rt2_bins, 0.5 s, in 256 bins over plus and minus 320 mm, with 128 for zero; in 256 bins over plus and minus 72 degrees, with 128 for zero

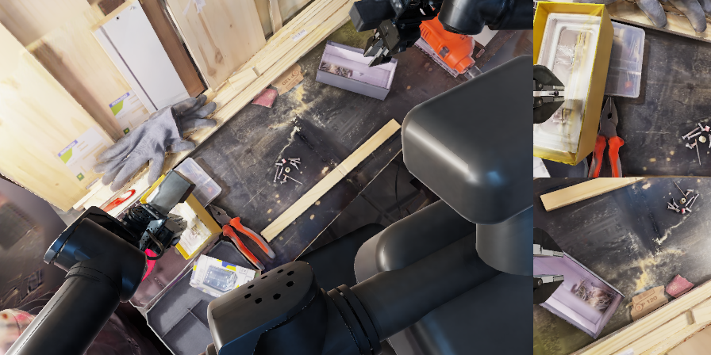R 415 -205 145, 4 26 -97, 99 -14 0, 20. L 274 340 81, 14 -31 -94, -91 -41 0, 6. Camera 63 232 956, 24 -12 -96, -44 -90 0

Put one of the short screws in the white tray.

0 128 128 128 128 128 128 210 127 128 125 128 128 128 255
